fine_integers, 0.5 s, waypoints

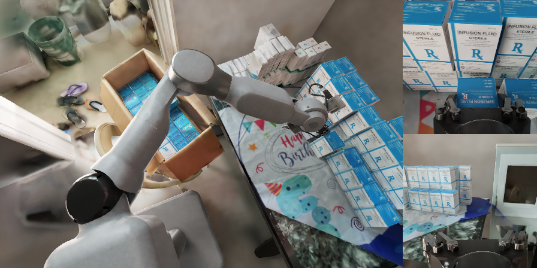R 419 -331 174, 93 24 -29, 26 -97 2, 88. L 754 233 102, 64 3 -77, 5 -100 1, 68. Camera 194 100 843, 13 33 -93, 93 -37 0
41875,-33107,17365,-23916,-3332,-17857,8780,75414,23279,10187,-29428,-724,-10660,6812

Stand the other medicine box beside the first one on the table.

41875,-33107,17365,-23916,-3332,-17857,8780,75701,23311,9995,-29354,-667,-10699,6388
